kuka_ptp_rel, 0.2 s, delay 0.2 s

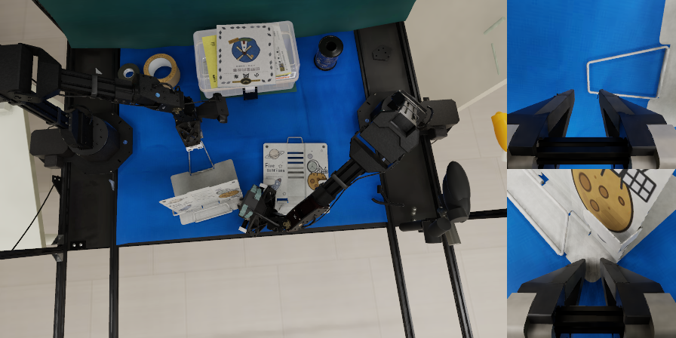R joints 40 41 -2 -64 51 112, -226 34 16, 37 66 -66, 87 -50 -1, 12. L joints 1 1 36 -4 52 -6, -6 161 66, -6 -2 -100, -98 -16 6, 23. Camera -318 -2 941, 21 -1 -98, -8 -100 0

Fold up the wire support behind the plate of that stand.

R: GRIP(12.1)
L: PTP_REL {A1 0.02, A2 -0.08, A3 0.16, A4 -0.02, A5 -0.02, A6 0.07}
L: GRIP(23.7)
